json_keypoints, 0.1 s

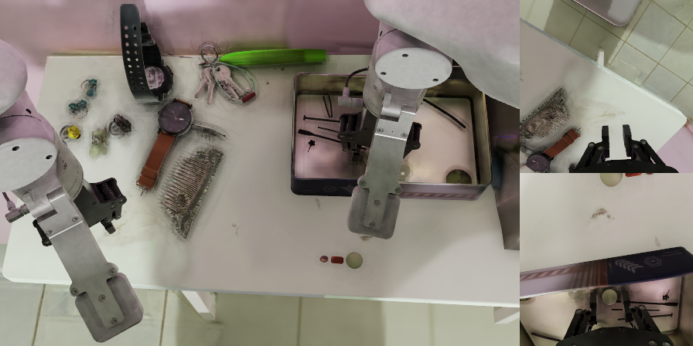R 440 -106 24, 0 1 -100, 14 99 1, 29. L 330 197 73, 0 0 -100, -54 84 0, 17. Camera 138 -6 708, 37 4 -93, 2 -100 -4
{"right": {"points": [439.8, -107.1, 143.9, 436.9, -130.0, 23.6, 443.8, -81.6, 24.2]}, "left": {"points": [329.8, 197.2, 192.7, 319.6, 212.4, 72.6, 339.5, 181.1, 72.7]}}

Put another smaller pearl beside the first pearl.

{"right": {"points": [439.9, -106.2, 138.6, 439.0, -114.9, 18.5, 442.0, -95.1, 18.7]}, "left": {"points": [329.8, 197.2, 192.7, 319.7, 212.3, 72.6, 339.5, 181.2, 72.7]}}
